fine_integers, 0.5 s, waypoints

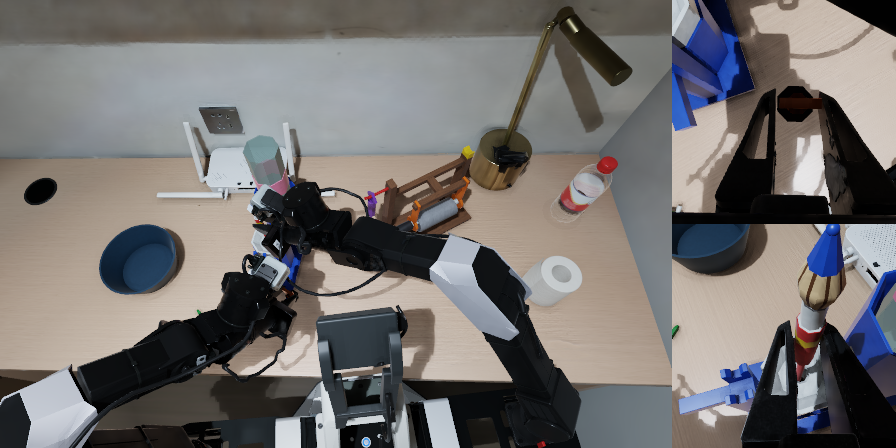R 370 147 196, 49 74 -46, 83 -56 -1, 13. L 233 110 168, 55 -43 -72, -62 -79 0, 20. Camera 1 15 851, 47 -1 -88, -12 -99 -5
37047,14662,19593,-20578,-10879,-12471,1308,23323,10959,16812,25537,-8805,10410,1964

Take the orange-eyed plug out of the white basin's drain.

36992,14620,17968,-20573,-10880,-12511,0,23304,10935,16802,25533,-8817,10403,836
